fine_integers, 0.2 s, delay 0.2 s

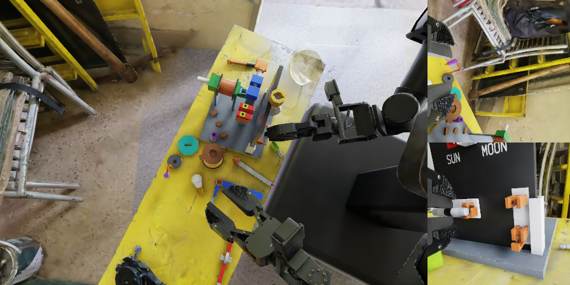R 253 25 75, 84 49 -24, -24 -6 -97, 11. L 306 256 237, 87 -25 -43, -37 -91 -21, 36. Camera 314 268 913, 9 -18 -98, -90 -44 0
25281,2539,7468,-15866,9847,-6823,1132,30624,25583,23745,25518,-6783,16577,3574

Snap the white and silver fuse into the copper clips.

26708,2403,7589,-15433,10667,-7625,0,30631,25607,23751,25516,-6781,16574,3586
